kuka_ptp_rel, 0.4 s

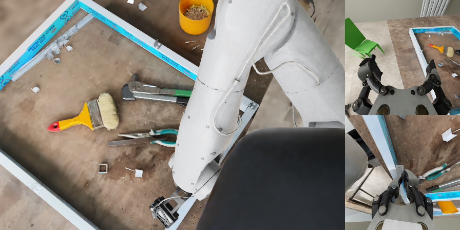R joints -137 79 133 -131 30 22 36, 219 -73 90, 3 3 -100, 95 -30 2, 2. L joints 84 -85 -122 -126 51 -32 -62, 457 338 259, 92 -27 -27, -27 -96 4, 121. Camera 211 25 945, 15 -28 -95, -88 -48 0

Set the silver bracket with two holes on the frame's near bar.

R: PTP_REL {A1 3.09, A2 1.17, A3 -2.95, A4 -3.73, A5 -4.04, A6 -5.14, A7 -1.45}
R: GRIP(0.0)
